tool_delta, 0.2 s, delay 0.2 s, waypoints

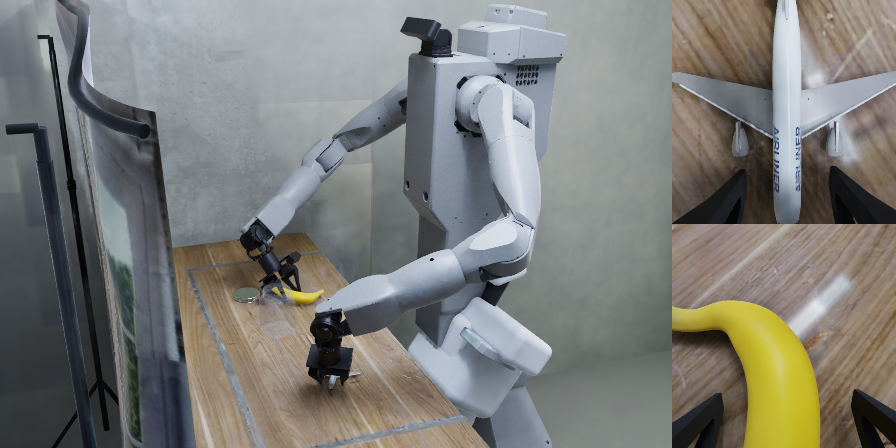R -139 909 1858, 56 77 -31, -47 -1 -88, 80. L -10 916 1400, 5 94 34, 98 1 -18, 50. Camera 936, 0 34 94, 100 0 0

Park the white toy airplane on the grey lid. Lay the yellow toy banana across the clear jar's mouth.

R500500500500500501460 L500500500500500499459
